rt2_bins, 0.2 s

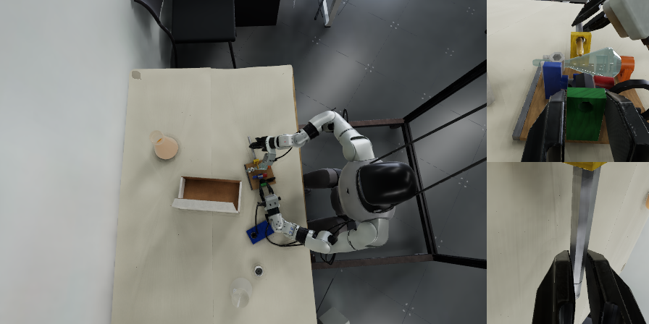R 345 -262 38, 77 -14 -62, 64 10 77, 10. L 314 -86 39, 18 -98 -10, -98 -19 1, 24. Camera 417 89 1143, -2 -25 -97, -100 10 0

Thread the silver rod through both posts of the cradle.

0 127 130 128 128 128 128 255 128 128 126 129 130 128 219
